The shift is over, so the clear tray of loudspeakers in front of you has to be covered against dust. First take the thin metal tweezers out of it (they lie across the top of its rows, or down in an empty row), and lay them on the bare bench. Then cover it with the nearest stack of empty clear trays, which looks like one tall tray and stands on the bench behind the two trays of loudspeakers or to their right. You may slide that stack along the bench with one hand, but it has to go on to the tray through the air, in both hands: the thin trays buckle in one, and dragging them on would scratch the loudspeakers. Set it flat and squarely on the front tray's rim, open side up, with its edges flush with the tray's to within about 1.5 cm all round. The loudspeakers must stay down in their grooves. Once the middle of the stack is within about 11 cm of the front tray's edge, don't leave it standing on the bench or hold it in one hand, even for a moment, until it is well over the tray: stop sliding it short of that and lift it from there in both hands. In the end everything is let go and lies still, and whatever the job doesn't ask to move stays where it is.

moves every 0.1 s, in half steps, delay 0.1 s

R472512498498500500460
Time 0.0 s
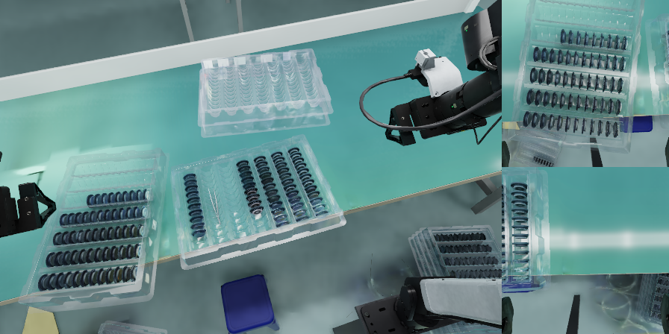C556 R566602340492589546597497522098 L391598298487586549598503521098

R446524495496500499460
R424536492494500499460
R449524498498506500460
R453520500502510500469
R448520503504510501489
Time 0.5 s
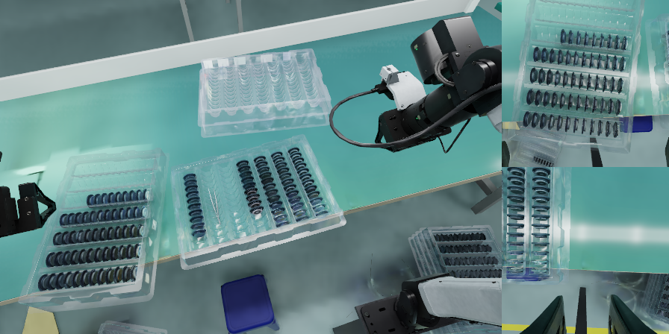C556 R554608338490591540596498527025 L391598298487586549598503521098

R431530500502508498500
R448518503502508500500
R452520506502512500500
R445528509500512500500
R429538506498508498500
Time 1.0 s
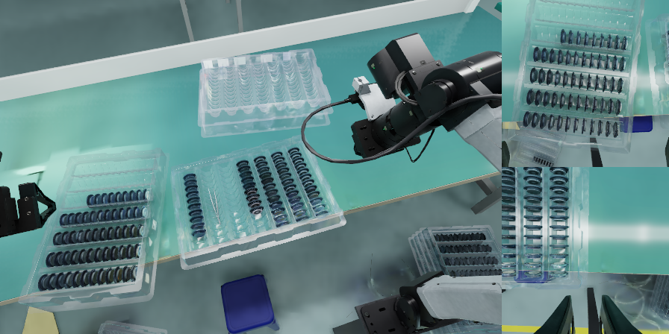C556 R544612337490592539596499527020 L391598298487586549598503521098

R444532505498506498500
R447530507498510498500
R443530507500510498500
R429536506498508498500
R444528505500508500500
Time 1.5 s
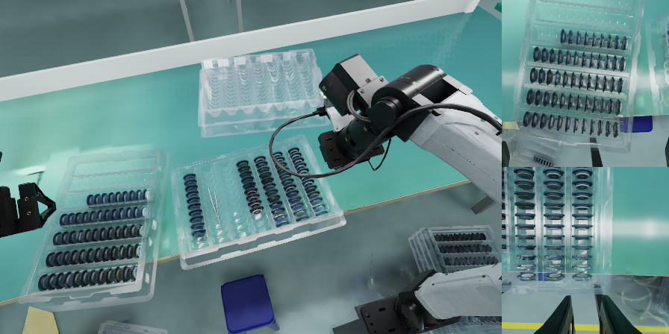C556 R529619335492593535596498527020 L391598298487586549598503521098

R445528507500510500500
R441526506502510500500
R426532503500506498500
R441524506
R441518510502506500500
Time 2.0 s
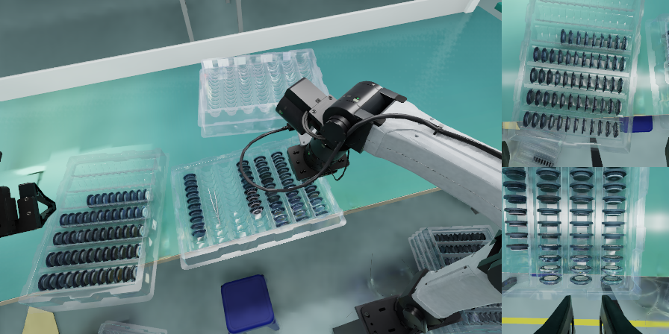C556 R516627333494595531596497527020 L391598298487586549598503521098

R434514511504508503500
R418518509504506503500
R435518507
R440518506502506500500
R435518507502506500500
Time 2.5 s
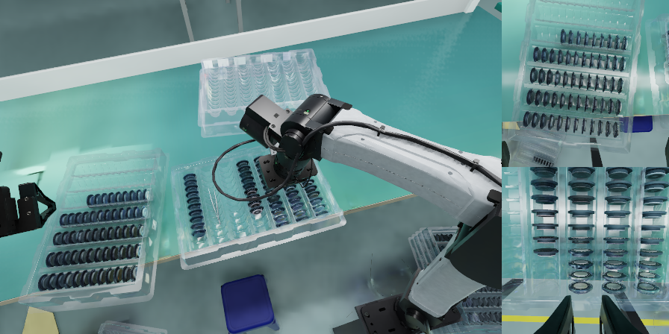C556 R504633332494596529596498527020 L391598298487586549598503521098

R419522505502506500500
R438520501
R440522502500504500500
R438520503500506500500
R422524504500504500500
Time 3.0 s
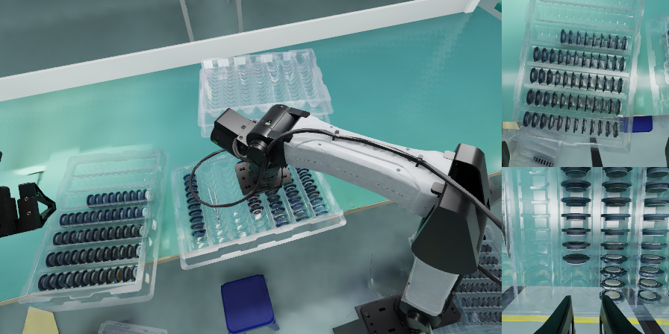C556 R491638332494596527596499526020 L391598298487586549598503521098

R441524498
R444528494497504495500
R442526494497504495500
R429526495496504497500
R447526489495502495500
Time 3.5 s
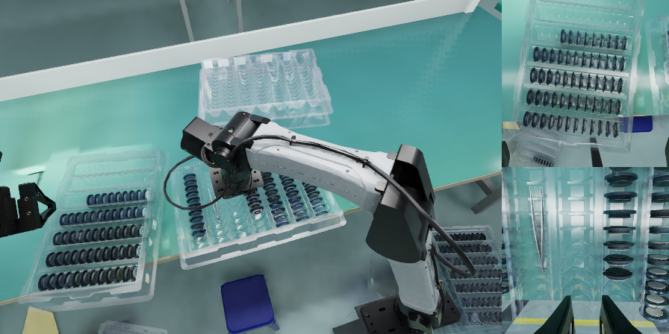C556 R476643332493596526597500526020 L391598298487586549598503521098

R462526488493502492500
R469520491493504494500
R469518493495504495500
R474520488495502495500
R481522486495500493500
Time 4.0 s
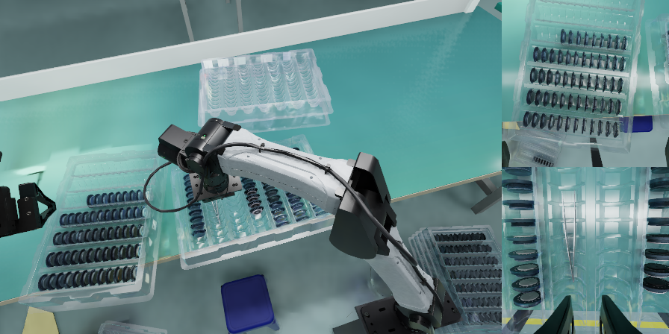C556 R467646332492597525597501526020 L391598298487586549598503521098

R486518487495500493500
R488516491495502493500
R489516492495502495500
R490516490495502493500
R490518488495500493500
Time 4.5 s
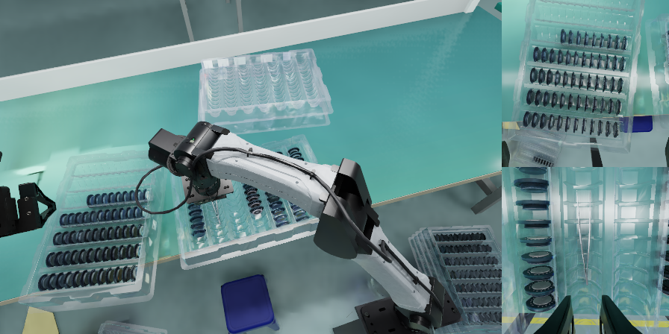C556 R462648332493597523597501525020 L391598298487586549598503521098

R492514488497500493500
R501514488497500493500
R506512491497500493500
R505510495497500493500
R505510495
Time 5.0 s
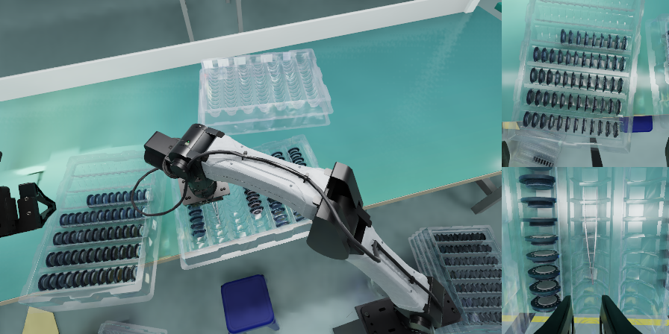C556 R460649331493597523597501526020 L391598298487586549598503521098

R505510495
R505512495
R503508495
R501504496
hold
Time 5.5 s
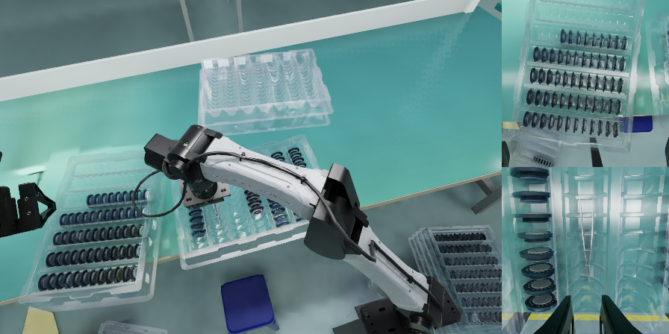C556 R461650330496598521597498526020 L391598298487586549598503521098

hold
R499498504
hold
hold
R500528510
R501558516
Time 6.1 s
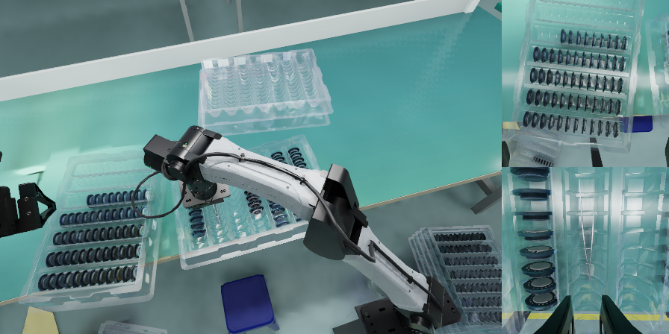C556 R461650330496598521597498526020 L391598298487586549598503521098

R502574519
R495564522502498502500
R486542528504498509500
R486536530504498509500
R495534523
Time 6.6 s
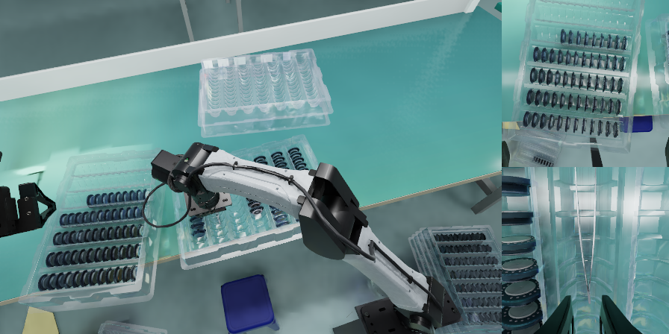C556 R461663331498598520597496526020 L391598298487586549598503521098

R498536518
R499536514
R501538513
R504538511
R506534511
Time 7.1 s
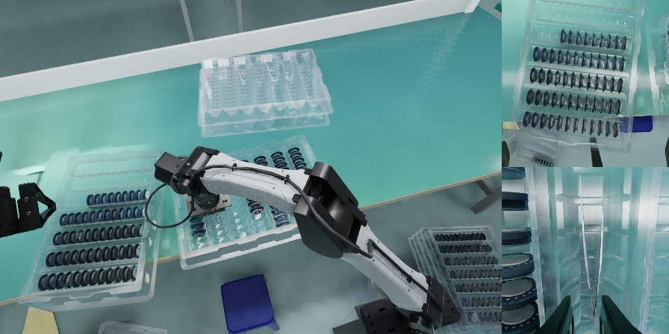C556 R460667332496598521597498526020 L391598298487586549598503521098

R506532511
R504532511
R502534511
R502530509
R501526506
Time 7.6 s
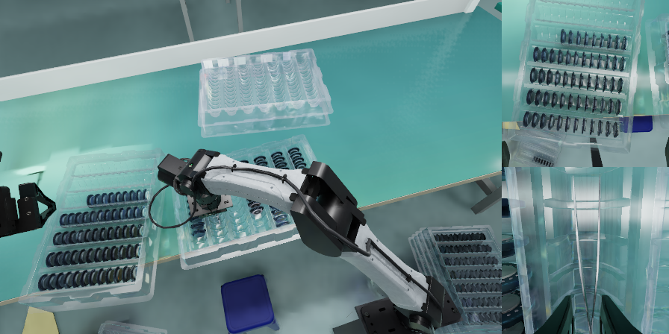C556 R460670334497598521597497525020 L391598298487586549598503521098

R499522506
R497520504
R497520504
R497520504
R498518502
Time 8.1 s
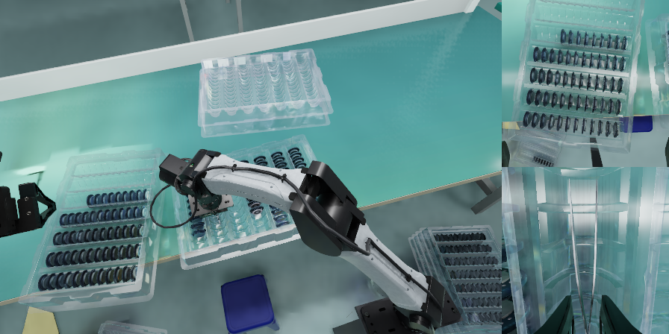C556 R461671334498598521597497526020 L391598298487586549598503521098

R498516502
R498516502
R498516502
R498516502
R498516502
R498516502
R498516502
R498516502
R498516502
R498516502
R498516502500500502481
R498516502500500500481
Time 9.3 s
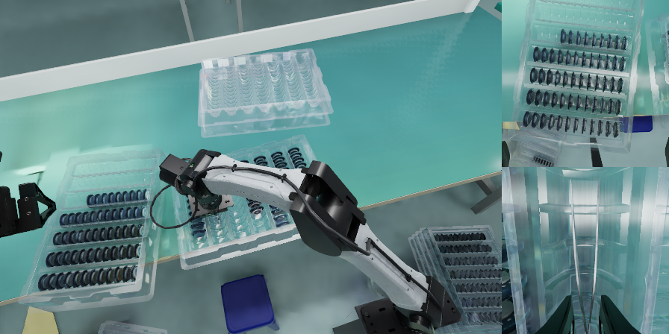C556 R460671334497598522596497527019 L391598298487586549598503521098

R500508500498500500494
R502506500
R502506500
R500500500500500500500
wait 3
R500482500
R500462500
R500434500
R502404500
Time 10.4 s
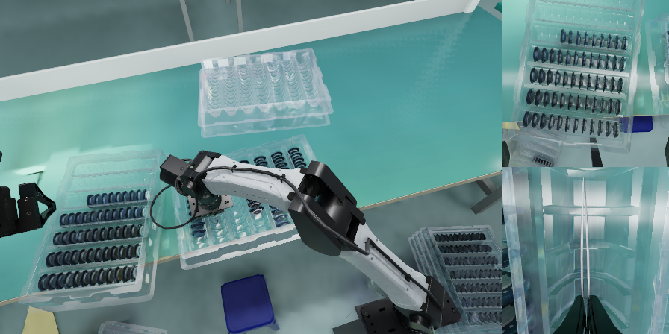C556 R460672334496598521596498527005 L391598298487586549598503521098

R522372505
R543352507502502498496
R553388501
R548414496
R535430491
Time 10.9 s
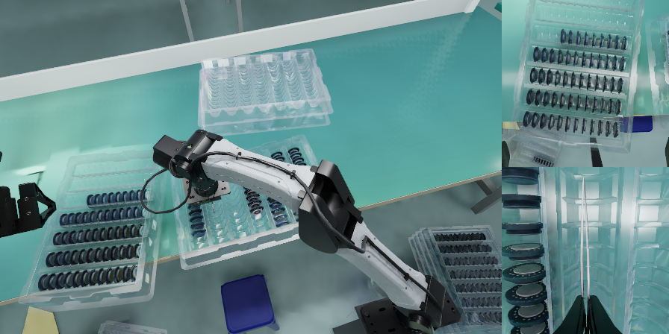C556 R460660337495598521596499526005 L391598298487586549598503521098

R522430490
R518430494
R513432497505500505496
R508444500505500505496
R504468501
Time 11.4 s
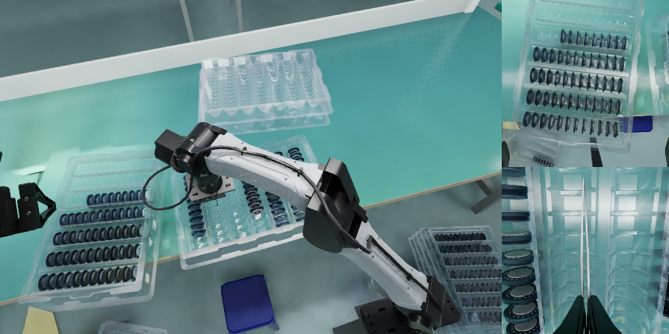C556 R463653336496598520596498526005 L391598298487586549598503521098

R504496501
R504516501
R504518501
R502516500
R502516500
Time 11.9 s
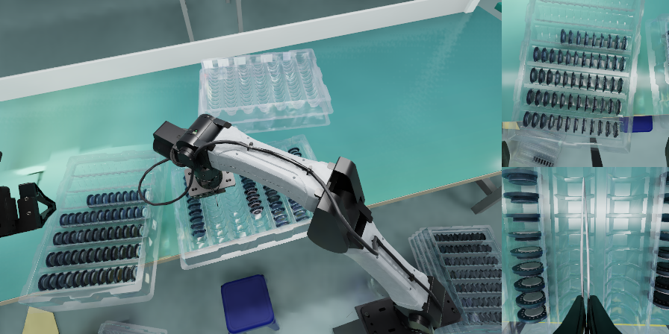C556 R463649336494597522596500526005 L391598298487586549598503521098

R500516500
R500516500
R500514500
R500514500
R500512500
R498510500
R498508502
R498506502
hold
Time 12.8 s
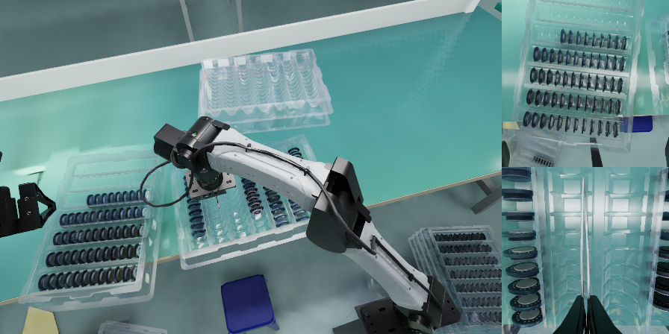C556 R464651336496598521596498526005 L391598298487586549598503521098

R498496502
R498494502
R498494502
R498496502
R498496502
R498496502
R498496500
R500496500
R526492512
R554490524
R581482533500504502496
R557460532504504509496
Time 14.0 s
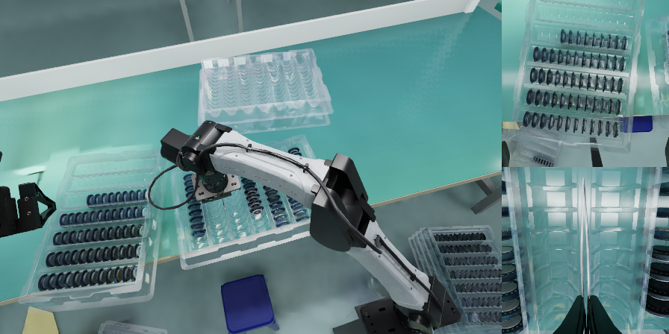C556 R469655337501598519596494526005 L391598298487586549598503521098

R548448535507502514496
R549456531505500513496
R566468526502498509496
R549472519501498506496
R554472526502500509496
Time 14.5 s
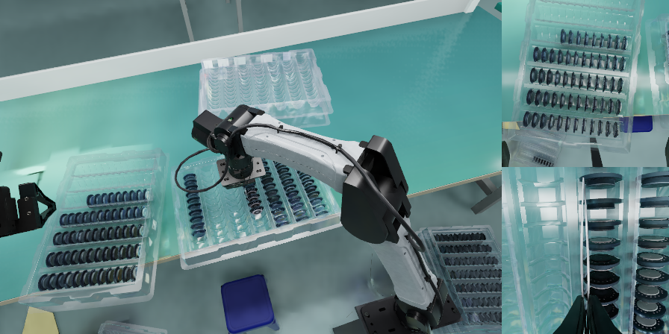C556 R483652344500598520597495523005 L391598298487586549598503521098

R556474526502500509496
R572478525501500506496
R551474521502500509496
R552474523502500509496
R555478522502498509496
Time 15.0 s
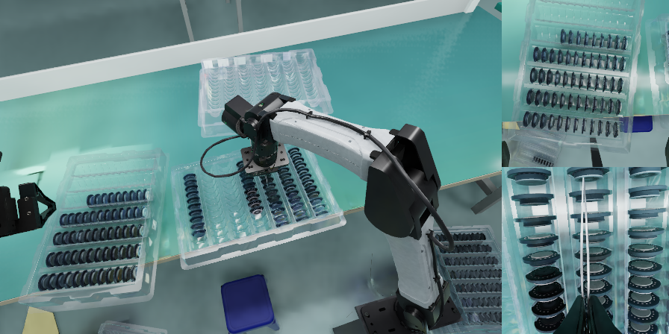C556 R495651350501598520598495520005 L391598298487586549598503521098

R569482523500498508496
R552480517502498509496
R555478522503498507496
R555480522503496507496
R566482524503498507496
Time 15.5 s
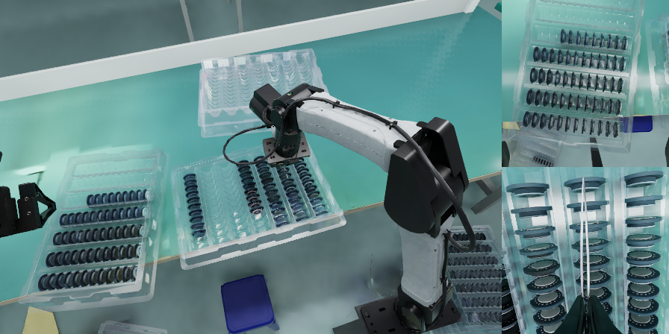C556 R509651356501598520598495518005 L391598298487586549598503521098

R552482517503498507496
R555482520502498509496
R555482522502496509496
R566484524502498509496
R550482517503498507496
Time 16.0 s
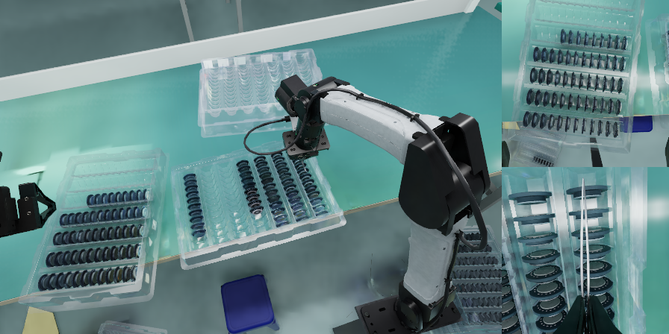C556 R522652362501598520599496517005 L391598298487586549598503521098

R551482519503498507496
R553482519503496507496
R564484524503496507496
R552484517503498507496
R554486517503498507496
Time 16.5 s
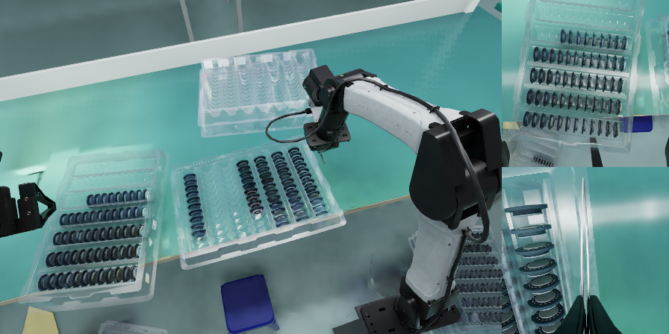C556 R536652368501598520599496514005 L391598298487586549598503521098

R553488519503496507496
R563490523503496507496
R549490519503498507496
R548502522503498505496
R546514526503498505496
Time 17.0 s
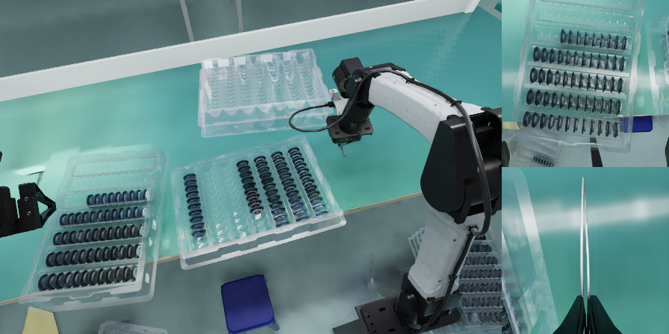C556 R549652372501598520599496512005 L391598298487586549598503521098

R555526532501498504496
R540554523
R523570515499500506496
R501572506501498506496
R491554504501498506496
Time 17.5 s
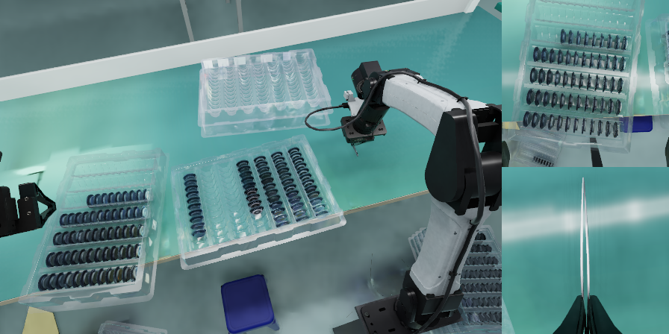C556 R561659376502598520599496510005 L391598298487586549598503521098

R488544508503498507496
R488536508503498507496
R487538503503498507496
R488538499
R488528498
